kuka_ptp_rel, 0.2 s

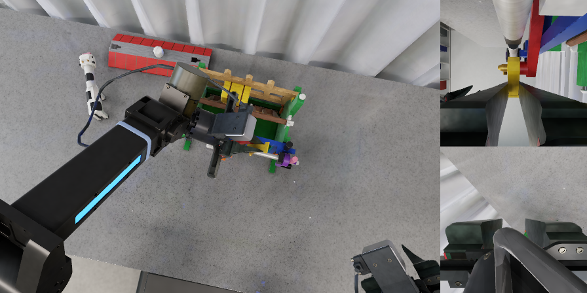R joints -12 61 37 -26 -1 -57, 290 -316 258, 64 -12 -76, -52 66 -54, 34. L joints -20 139 102 -21 64 54, 443 -69 203, -8 -92 -37, 100 -8 -3, 12. Camera 311 -16 768, 21 3 -98, 18 -98 1

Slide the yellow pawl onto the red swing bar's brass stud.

R: GRIP(35.1)
L: PTP_REL {A1 -1.90, A2 0.50, A3 6.68, A4 -11.62, A5 -8.65, A6 3.33}
L: GRIP(0.0)
